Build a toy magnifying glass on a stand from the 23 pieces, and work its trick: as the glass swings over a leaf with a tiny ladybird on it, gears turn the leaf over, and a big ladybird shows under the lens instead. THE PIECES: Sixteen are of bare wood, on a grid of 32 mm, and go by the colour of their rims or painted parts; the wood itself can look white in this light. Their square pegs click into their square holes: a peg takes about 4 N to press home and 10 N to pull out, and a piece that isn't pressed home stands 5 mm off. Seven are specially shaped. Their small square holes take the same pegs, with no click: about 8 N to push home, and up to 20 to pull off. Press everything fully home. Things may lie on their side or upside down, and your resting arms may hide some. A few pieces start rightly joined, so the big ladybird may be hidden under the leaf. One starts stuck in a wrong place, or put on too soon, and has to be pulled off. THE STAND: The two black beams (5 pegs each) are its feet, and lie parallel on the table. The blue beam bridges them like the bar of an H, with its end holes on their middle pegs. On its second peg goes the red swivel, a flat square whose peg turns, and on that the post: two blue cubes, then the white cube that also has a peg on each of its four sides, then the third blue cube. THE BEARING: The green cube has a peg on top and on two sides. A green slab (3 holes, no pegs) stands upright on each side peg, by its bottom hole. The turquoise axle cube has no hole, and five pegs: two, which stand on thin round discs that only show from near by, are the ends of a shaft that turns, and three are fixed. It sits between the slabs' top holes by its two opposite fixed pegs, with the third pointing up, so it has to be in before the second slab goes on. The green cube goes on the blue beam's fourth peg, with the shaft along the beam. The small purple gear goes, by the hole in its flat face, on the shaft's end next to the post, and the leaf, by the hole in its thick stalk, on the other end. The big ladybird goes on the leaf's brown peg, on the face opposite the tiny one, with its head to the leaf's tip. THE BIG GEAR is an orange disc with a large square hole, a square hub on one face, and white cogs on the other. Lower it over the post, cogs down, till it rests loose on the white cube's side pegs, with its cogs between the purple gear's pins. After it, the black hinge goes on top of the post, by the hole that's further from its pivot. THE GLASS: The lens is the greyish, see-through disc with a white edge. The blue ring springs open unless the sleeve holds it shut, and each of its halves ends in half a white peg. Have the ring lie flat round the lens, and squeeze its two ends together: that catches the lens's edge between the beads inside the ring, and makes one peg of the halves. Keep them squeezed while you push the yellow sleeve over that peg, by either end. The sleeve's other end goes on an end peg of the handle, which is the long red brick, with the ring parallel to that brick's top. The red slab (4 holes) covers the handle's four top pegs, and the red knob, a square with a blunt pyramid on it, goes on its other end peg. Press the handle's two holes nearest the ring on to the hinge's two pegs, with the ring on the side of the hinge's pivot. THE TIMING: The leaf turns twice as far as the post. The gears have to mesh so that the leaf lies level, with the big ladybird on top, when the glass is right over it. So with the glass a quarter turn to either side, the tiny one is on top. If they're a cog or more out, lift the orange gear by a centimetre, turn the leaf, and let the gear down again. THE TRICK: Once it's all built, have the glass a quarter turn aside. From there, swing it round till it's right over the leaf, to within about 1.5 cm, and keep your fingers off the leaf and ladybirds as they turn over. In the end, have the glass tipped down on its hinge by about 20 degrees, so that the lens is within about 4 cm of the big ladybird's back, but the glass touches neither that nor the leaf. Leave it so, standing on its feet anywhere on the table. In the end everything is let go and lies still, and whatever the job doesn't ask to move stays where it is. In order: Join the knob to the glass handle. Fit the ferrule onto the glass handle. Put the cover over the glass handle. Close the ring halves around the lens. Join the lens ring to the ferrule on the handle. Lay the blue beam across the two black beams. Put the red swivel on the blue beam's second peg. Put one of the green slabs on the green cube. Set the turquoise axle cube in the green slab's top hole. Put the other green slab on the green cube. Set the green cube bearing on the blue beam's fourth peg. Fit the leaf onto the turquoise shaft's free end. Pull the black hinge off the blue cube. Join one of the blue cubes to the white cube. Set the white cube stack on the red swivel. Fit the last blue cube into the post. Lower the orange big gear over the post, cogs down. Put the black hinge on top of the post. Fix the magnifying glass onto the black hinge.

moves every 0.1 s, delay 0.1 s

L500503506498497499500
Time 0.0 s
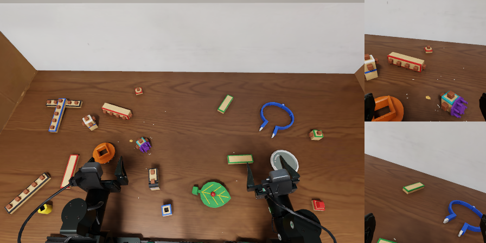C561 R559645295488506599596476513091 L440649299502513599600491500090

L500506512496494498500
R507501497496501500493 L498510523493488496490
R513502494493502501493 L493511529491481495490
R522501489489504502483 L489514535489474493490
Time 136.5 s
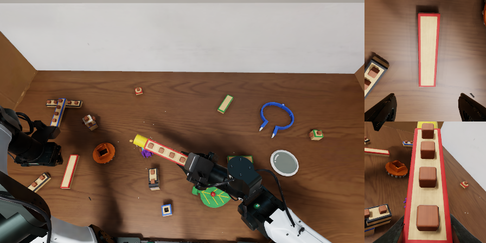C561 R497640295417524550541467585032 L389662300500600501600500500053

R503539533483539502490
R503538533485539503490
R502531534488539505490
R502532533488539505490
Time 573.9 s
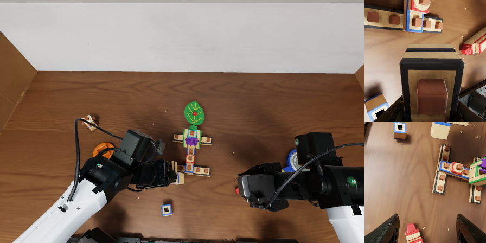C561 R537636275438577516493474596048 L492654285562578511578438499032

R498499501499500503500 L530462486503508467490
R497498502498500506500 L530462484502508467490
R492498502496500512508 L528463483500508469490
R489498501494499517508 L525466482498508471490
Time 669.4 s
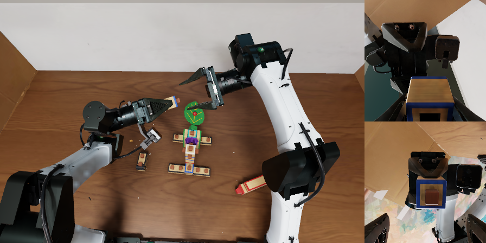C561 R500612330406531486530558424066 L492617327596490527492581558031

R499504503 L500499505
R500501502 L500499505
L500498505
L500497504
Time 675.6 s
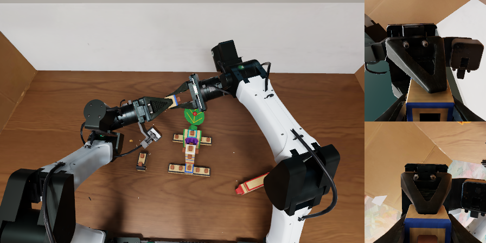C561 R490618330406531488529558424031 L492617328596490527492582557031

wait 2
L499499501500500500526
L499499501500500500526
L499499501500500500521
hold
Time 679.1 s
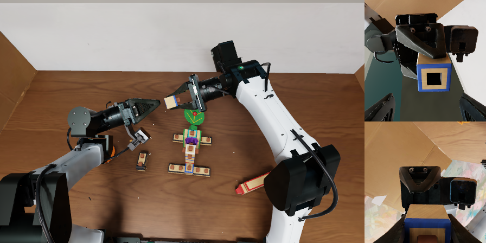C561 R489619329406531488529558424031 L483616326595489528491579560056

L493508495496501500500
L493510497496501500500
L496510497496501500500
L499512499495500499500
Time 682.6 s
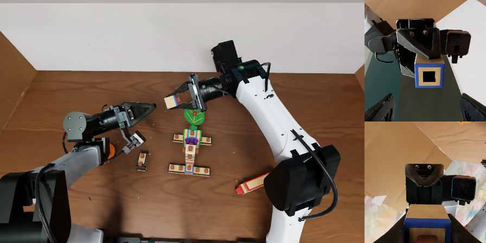C561 R489618330406531488529558424031 L480618325596490527492581558056

hold
L495495494499500499505
L490492487497500499505
L484487479490499496512
L482481470486500494510
L488480467480500491514
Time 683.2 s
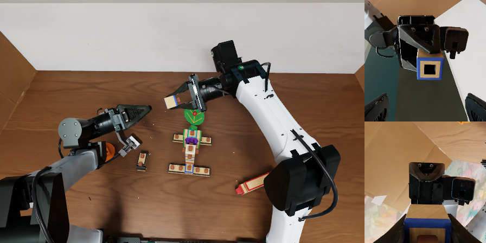C561 R489618330406531488529558424031 L476617322594489531492583555067

L494487470472500489510
L499492474469500488505
L500493478471498488500
L503494481472497488500
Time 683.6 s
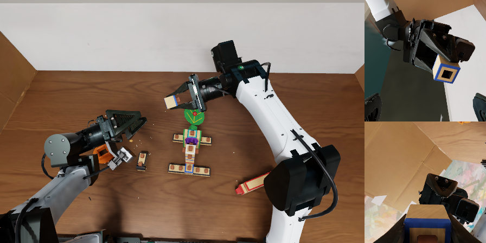C561 R489618330406531488529558424031 L474614313593489536499595530079

L505495482473496488500
R500504500502499497490 L506496483475495489500
R501507500503498494490 L507498484475494489500
R503512499509496489490 L508499484476493490500
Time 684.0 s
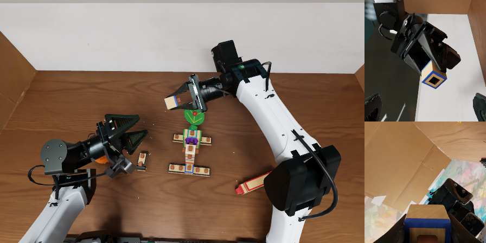C561 R490617328406532487530557423031 L474615308590493544509600497079

R503522500512495484490 L508501484476493491500
R504532500516493480490 L508502485476492492500
R505536499518492477490 L508504485476491492500
R508532498520492475490 L508506486477490492500
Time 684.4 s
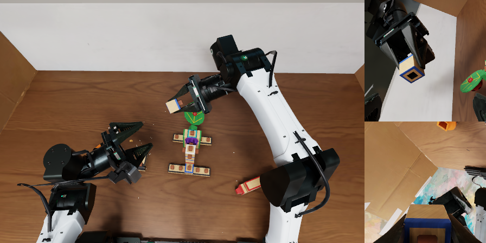C561 R492617324413546486542558430031 L477619302586502552518592466079

R510527496521492474490 L508506486477489493500
R512531496519492473490 L507505487477487493500
R514534494517492472490 L507500487478486493500
R516530493518492471490 L506499488480484493500
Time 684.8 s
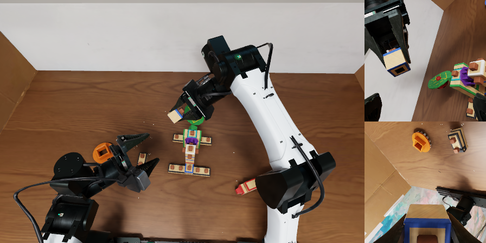C561 R494623321428568488562556445031 L481626296581516557525578443079

R518525491518492471490 L505499489480482493500
R519522490518492471490 L504499490481479494500
R520523491518493471490 L503500492481477494500
R521525492517493471490 L502502495483474495500
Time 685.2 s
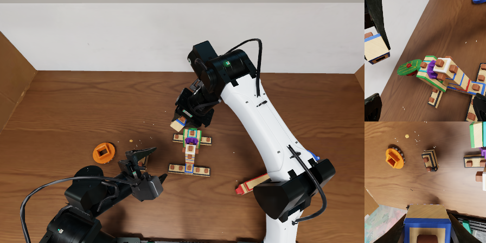C561 R496628317448585496580547462031 L485634289573532560533560427079

R521524493518493471490 L501505498484472495500
R522523494518494471490 L501507499486470496500
R523522494519494470490 L501508501488468496500
R523520495518494471490 L507510506493466495500
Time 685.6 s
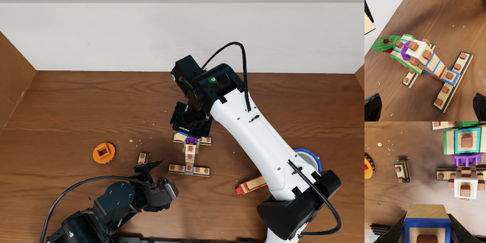C561 R498633312471595506593530476031 L489644284559549564544547423079

R523519496518495472490 L513511512497465493500
R522520499515497476490 L518507521500471491500
R520521501513498480490 L519503525502477491500
R517521504509500485490 L514498521503484491500
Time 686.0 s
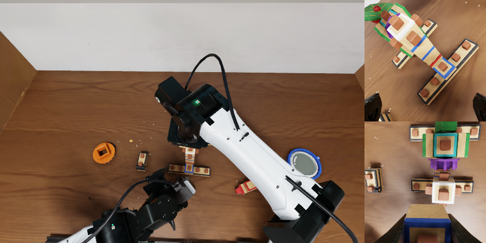C561 R501638308492598519599511487031 L495656286538556574561545434079

R514521504506500489490 L511496515502490493500
R511515503504501492490 L509489509502495492500
R510509501503501494490 L508486506502497493500
R508505501503500495490 L508484504502498493500
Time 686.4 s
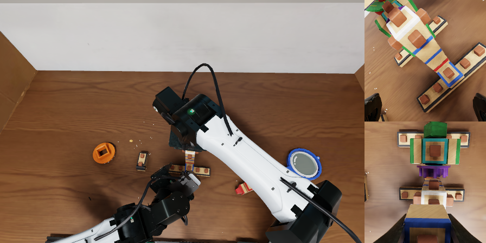C561 R503643309499597523599504488031 L497660290532555577567544441079

R507505501502500496490 L507485503502499494500
R507505501502500496490 L508485503502499494500
R507506501502501496490 L508485502502499494500
R507506501502501496490 L507486502501499494500
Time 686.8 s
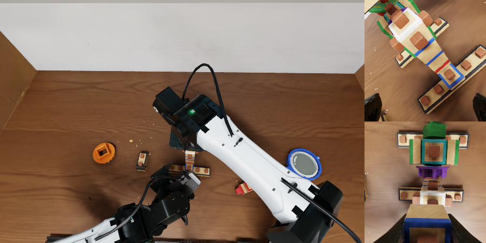C561 R504643309499597523599504488031 L496659290532554578568544442079

R507506500502501496490 L507486502501499494500
R507506500502501496490 L508486502501500494500
R507505500502501496490 L508486502501500495500
R507505501502501496490 L508486502501500495500
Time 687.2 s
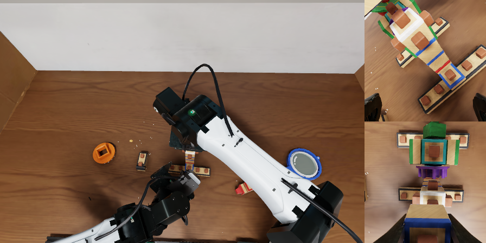C561 R504643309499597524599504488031 L496659290531554578568544442079

R507505501502501496490 L508486502501500495500
R507505501502501496490 L508486502501500495500
R508511504500504496490 L508486502501500495500
R510516507498506497490 L508486502501500495500
R508515507498506497490 L506489501501500496500
R508518505498505496490 L503494500
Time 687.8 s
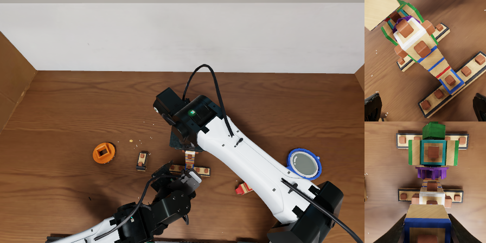C561 R504643309499597524599504488031 L498657291533552579570543443079

R508520503497505495490 L501497500
R505516500499502497490 L501497500
R502510497501500498490 L501498500
R503510497 L501497500
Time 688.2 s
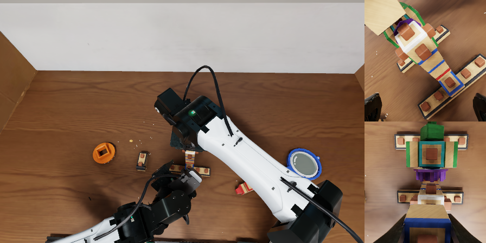C561 R504645310499597524599504487031 L498656291533552579570542443079

R504507498 L501498500
R504506499 L501497500
R504507499 L501498500
R504506499 L501497500
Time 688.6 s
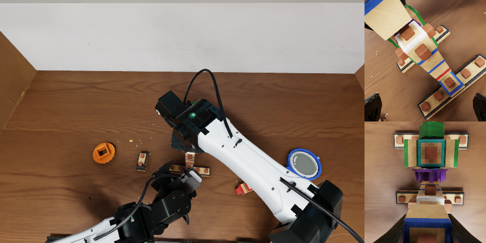C561 R504646309499597524599504487031 L498656291533552579570542443079

R504505499 L500498500
R503504499 L501497500
R503504499 L501497500
R503504500 L500497500
R504504500 L501497500
R504504500 L501497500
R504504500 L501497500
R504504500 L501497500
R504504500 L501497500
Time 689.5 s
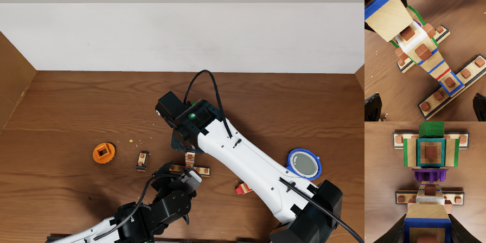C561 R505647309499597524599504487031 L498656291533552579570542443079

R503503500 L500498500
R502502500
hold
hold
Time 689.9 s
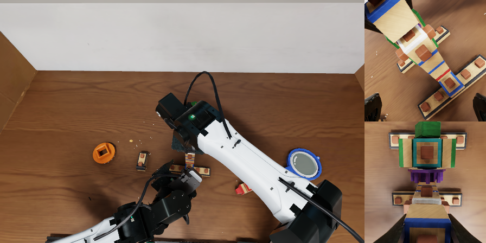C561 R505648309501597524599502487031 L498656291533552579571542443079

hold
hold
hold
hold
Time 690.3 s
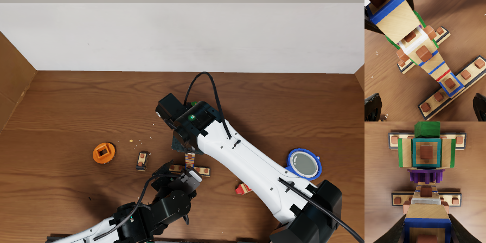C561 R505648309501597524599502487031 L498656291533552579571542443079

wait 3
R499500499
R499501499
hold
R500502500
R500502500
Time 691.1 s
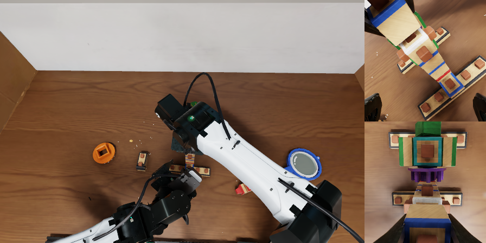C561 R505648309501597524599502487031 L498656291533552579571542443079

R500502500
R500503500
R500502500
hold
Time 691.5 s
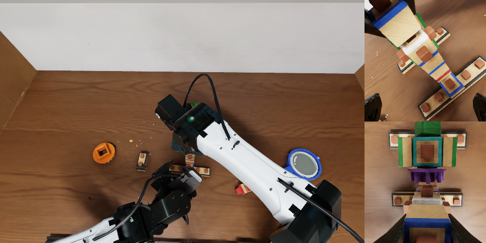C561 R505649309501597525599502487031 L498656291533552579571542443079

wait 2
R500503500500499499490
R500505500501499498490
R502514496498499496490
R504522492495499495490
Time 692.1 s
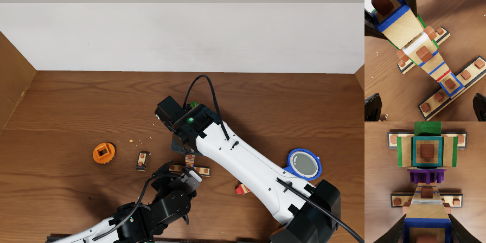C561 R505650309502597525599501487031 L498656291533552579571542443079

R505526489492499495490
R507531486489499493490
R508533484487499493490
R508538481485499492490
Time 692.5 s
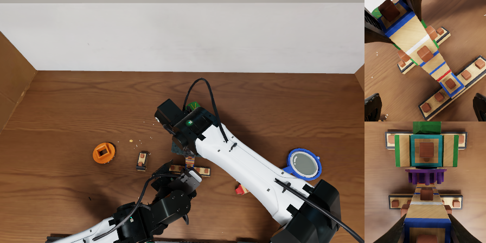C561 R505651309503597526599501487031 L498656291533552579571542443079

R508538481485499492490
R508537482486499492490
R505527488490499494490
R502516495494499496490
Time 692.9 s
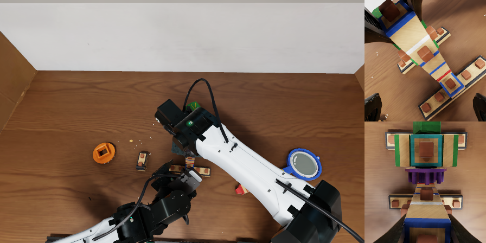C561 R505651309503596526599501487031 L498656291533552579571542443079

R500508499497500498490
R497499503500500500490
R497500503
R498500502
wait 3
R499500501
R498500502
R497500503
R497500503
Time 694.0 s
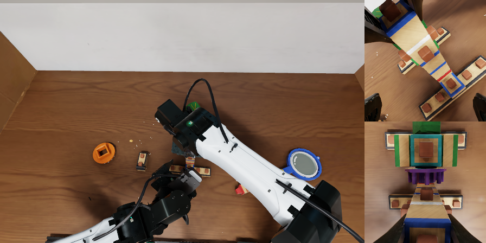C561 R506651308503596526599501487031 L498656291533552579571542443079

R497500503
R497500503
R497500503
R498500502
R498500502
hold
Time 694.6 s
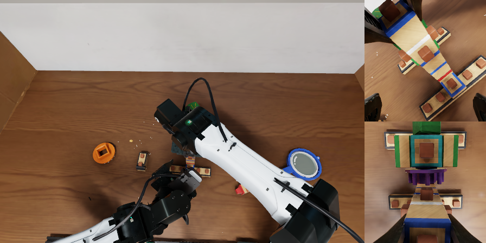C561 R505651308504597525599500487031 L498656291533552579571542443079

hold
hold
R499500501501500501526
R499500501501500501526
R499500501500500501521
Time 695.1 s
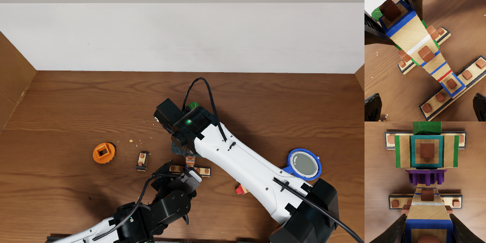C561 R505651309503597525599500487045 L498656291533551579571542443079

R500501500
hold
R501502499
R501502499
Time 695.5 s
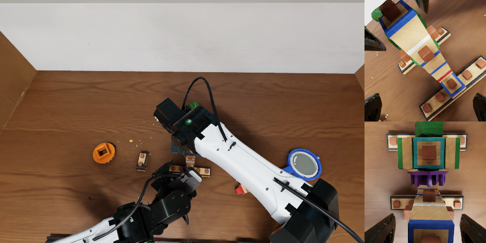C561 R505651309503597526599500487055 L498656291533551579571542443079

R501502499
R501502499
R501502499
R501502499
R501502499
R501502499
R501502498
R501502498
R501502498
R501502498
R501502498
R501502498
R499490498500500500500 L502496501500500499500
R498478498501500501500 L504492502501500498500
R496464495 L505492502
